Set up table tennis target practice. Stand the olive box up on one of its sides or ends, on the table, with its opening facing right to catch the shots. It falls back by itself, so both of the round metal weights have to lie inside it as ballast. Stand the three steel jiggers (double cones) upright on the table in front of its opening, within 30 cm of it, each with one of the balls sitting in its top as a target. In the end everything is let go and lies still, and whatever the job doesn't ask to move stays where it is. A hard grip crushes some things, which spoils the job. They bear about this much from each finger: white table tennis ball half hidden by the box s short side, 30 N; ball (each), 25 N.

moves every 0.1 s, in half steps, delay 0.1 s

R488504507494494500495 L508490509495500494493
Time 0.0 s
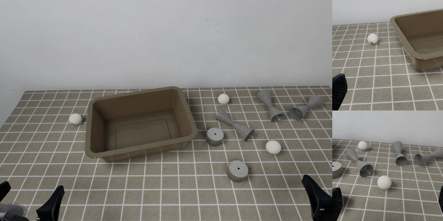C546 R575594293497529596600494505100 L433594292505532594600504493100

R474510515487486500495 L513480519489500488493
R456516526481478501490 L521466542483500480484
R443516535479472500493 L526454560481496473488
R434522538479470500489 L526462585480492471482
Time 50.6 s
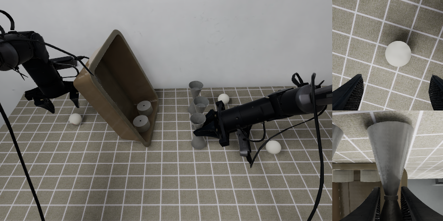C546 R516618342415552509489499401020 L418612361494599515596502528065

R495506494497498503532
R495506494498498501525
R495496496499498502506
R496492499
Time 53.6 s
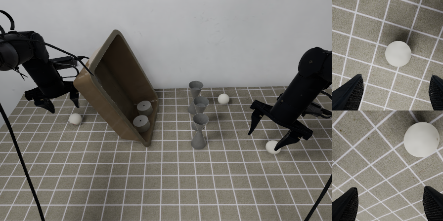C546 R565615331484598492581509442066 L418612361494599515596502528065

R567478520517470465500
R539486516511482478500
R519492512507490490500
R507494511506494495500
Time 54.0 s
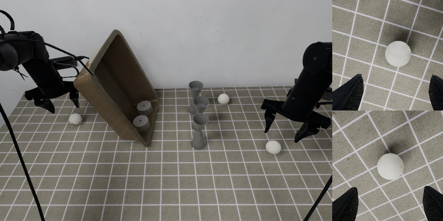C546 R572613332498600496588500452066 L418612361494599515596502528065

R503496509505496497500
R503496509505496497500
R504496507505496497500
R504496507
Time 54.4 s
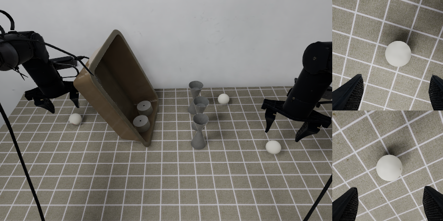C546 R573612332499600496588499453066 L418612361494599515596502528065

R502498507
R501500504
hold
hold
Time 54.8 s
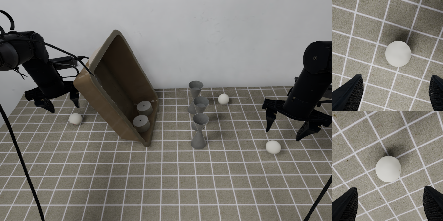C546 R573612333499600497589499454066 L418612361494599515596502528065

hold
hold
hold
R500520500500500500495
R500540500500500500495
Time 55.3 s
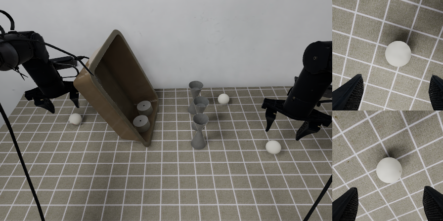C546 R573612333499600498589500454064 L418612361494599515596502528065

R499566498498500499494
R498586493496500499494
R498586491494500500495
R500578492
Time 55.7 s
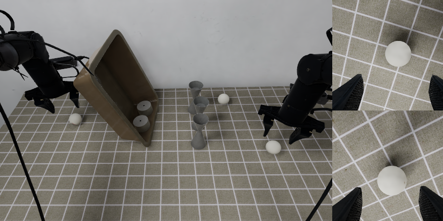C546 R573622334500600500589500455056 L418612361494599515596502528065

R500558492
R500544492
R501528490
R501520490
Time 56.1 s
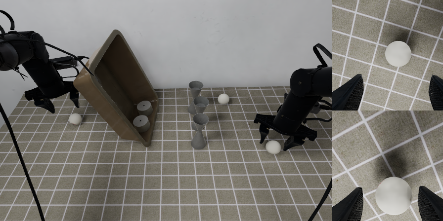C546 R573628334499600500589500455056 L418612361494599515596502528065

R502516488494502500495
R502516488494502500495
R502516488494502500494
R502516488494502500494
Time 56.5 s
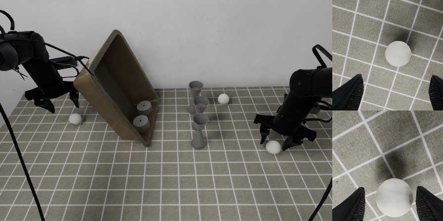C546 R573628334499600500589500455050 L418612361494599515596502528065

R501512490496502499494
R500508494498502499494
R501504498500502500494
R500502500500502500494
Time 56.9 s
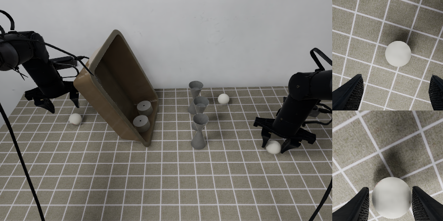C546 R573630333500600498589499455041 L418612361494599515596502528065

R500500500500500500494
R500500500500500500494
R500500500500500500495
R500500500500500500495
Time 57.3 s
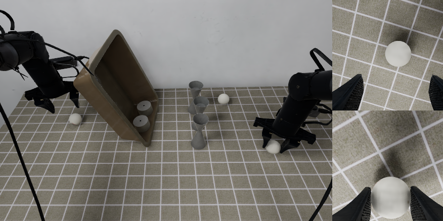C546 R573630333500600498589499454039 L418612361494599515596502528065

R500500500500500500507
hold
hold
hold
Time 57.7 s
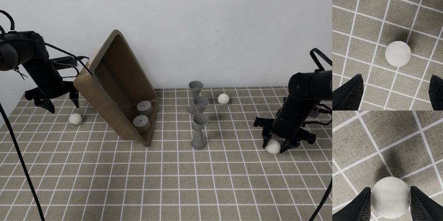C546 R573630333500600498589499454039 L418612361494599515596502528065

R500476500
R499452502
R484424505502494499500
R470402510507490496500
R437398514515478492500
R412402515520470489500
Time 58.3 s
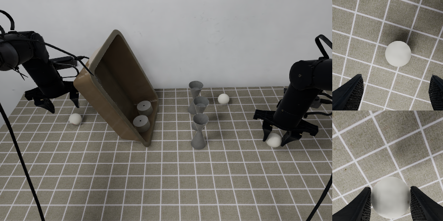C546 R568618334501600500591499459039 L418612361494599515596502528065

R382410518526462489500
R364416521531458488500
R355420523536460492500
R353420522537462495500
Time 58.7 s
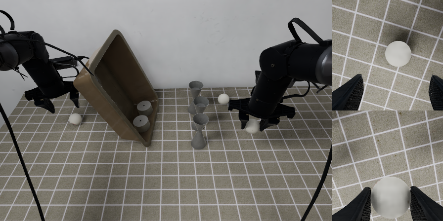C546 R547607337506599516598497481039 L418612361494599515596502528065

R361428523536468498500
R370436523535472500500
R397464521529480502500
R421490520522484503500
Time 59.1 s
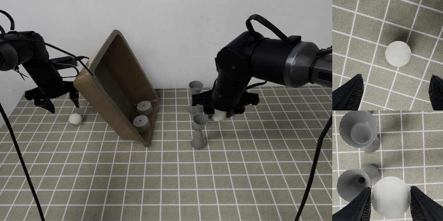C546 R525598340502594534600498499039 L418612361494599515596502528065

R454512515514492502500
R475522513510496503500
R489518509506498502500
R496516507
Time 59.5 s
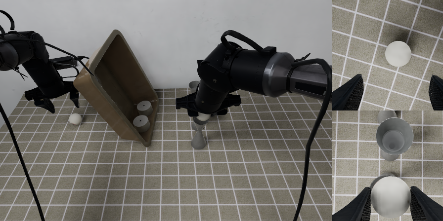C546 R520602341500592539600499502039 L418612361494599515596502528065

R497506503
R499504502
R500504500500500500519
R500504500500500500519
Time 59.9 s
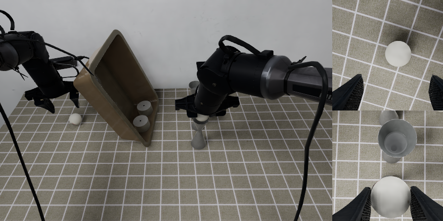C546 R520602342500592540600499502047 L418612361494599515596502528065

R500502500500500500511
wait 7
R501478496
R500458494
R505432497503498503500
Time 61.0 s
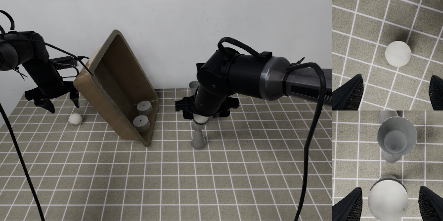C546 R520602342500592540600499502057 L418612361494599515596502528065

R508412500505496506500
R525424528512488510505
R541442558518484516505
R570484594525480514506
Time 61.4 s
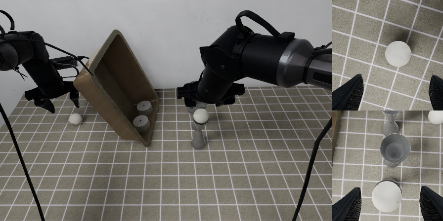C546 R522591346494589545600503507062 L418612361494599515596502528065

R584516615529480513500
R593558614527482506500
R595586608523486499500
R586606589516490495500
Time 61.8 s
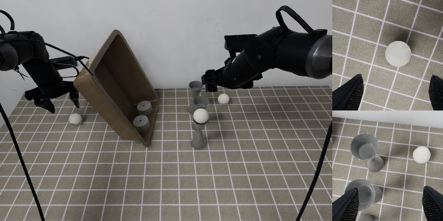C546 R537598364485581556598505518065 L418612361494599515596502528065

R578608574512492493500
R560584552508496494500
R545562537507498496500
R525532520
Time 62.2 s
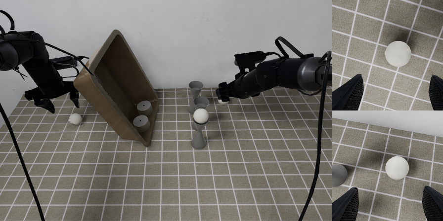C546 R548614373487579559598501521065 L418612361494599515596502528065

R513512512
R506502506
R503500503
R505500504
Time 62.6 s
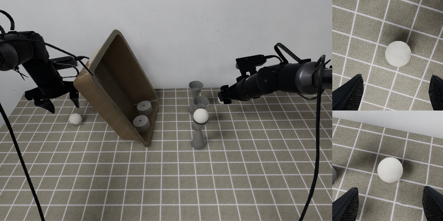C546 R549615374487579560597500522065 L418612361494599515596502528065

R505500504
R504500501
hold
hold
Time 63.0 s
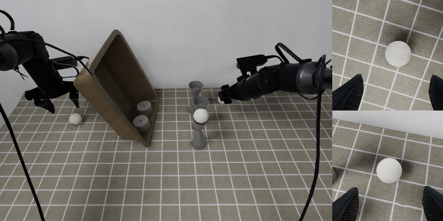C546 R549615374487578561598500522065 L418612361494599515596502528065

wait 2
R498516514498500499495
R494532527498500499495
R489548543500500500494
R487554550502500501494
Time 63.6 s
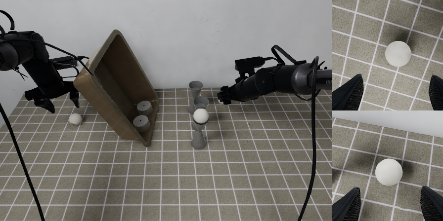C546 R549621377487579559598500521059 L418612361494599515596502528065

R487548548
R489540545
R490524534
R492512525
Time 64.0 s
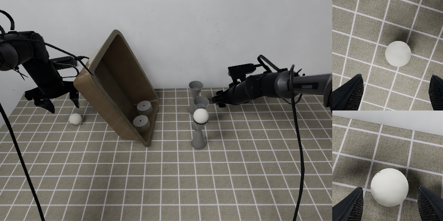C546 R547630384487580559598500521055 L418612361494599515596502528065

R493500517
R495494511
R495492509502500501495
R496490507502500501495
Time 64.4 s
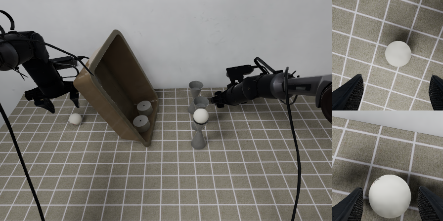C546 R547631385487579560598500521053 L418612361494599515596502528065

R496492505502500501494
R496492505502500501494
R497494503502500501494
R497496503500500500494
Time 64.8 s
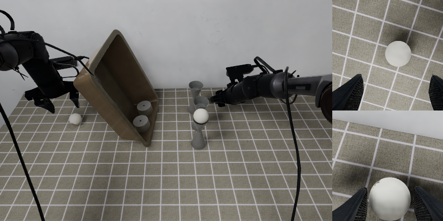C546 R547630386487579560598500521045 L418612361494599515596502528065

R498498501500500500494
R498498499500500500494
R499502496498500499494
R499502496498500499494
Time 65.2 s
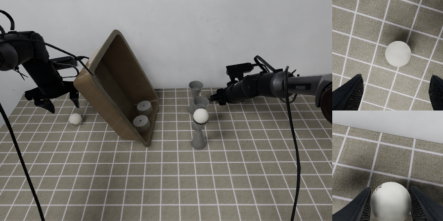C546 R547630386487578561598501521039 L418612361494599515596502528065

R499502496498500499495
R501502498498498499495
R501502498498498499507
hold
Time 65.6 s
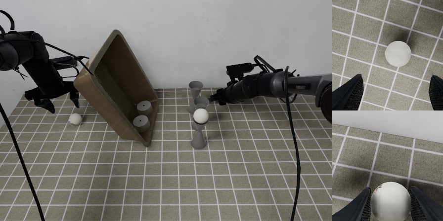C546 R547630386487578560598500521039 L418612361494599515596502528065

hold
hold
R500482492
R503462484
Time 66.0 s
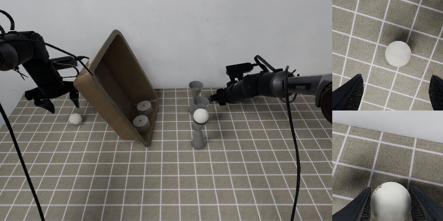C546 R547630386486579560598500522039 L418612361494599515596502528065

R501432475
R498406472506498502500
R483386466510496501500
R469380459512492502500
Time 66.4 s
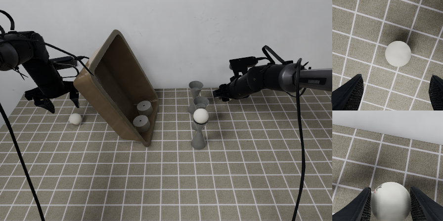C546 R547618381486579560598501522039 L418612361494599515596502528065

R440386450513486504500
R423394445513480504500
R417418443511480503500
R419438444508480502500
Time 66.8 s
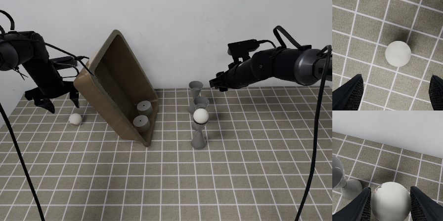C546 R536600373479574563595501531039 L418612361494599515596502528065

R434462455506484502500
R450478464502488501500
R475488480502494501500
R488492490
